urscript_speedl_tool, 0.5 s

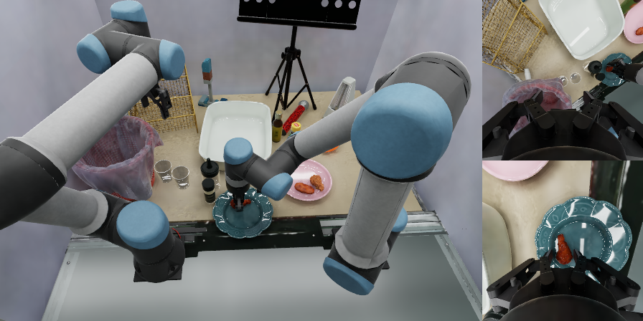R -16 834 562, -1 99 13, 6 13 -99, 47. L -265 563 710, 0 100 -1, 78 0 -63, 85. Camera 867, -1 75 67, 100 1 0

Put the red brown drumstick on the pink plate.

speedl(in_tool([-0.001, 0.001, 0.000, 0.00, -0.01, 0.00]), a=5) # right
rq_move(114) # right
speedl(in_tool([0.000, 0.000, 0.000, 0.00, 0.00, 0.00]), a=5) # left
rq_move(0) # left
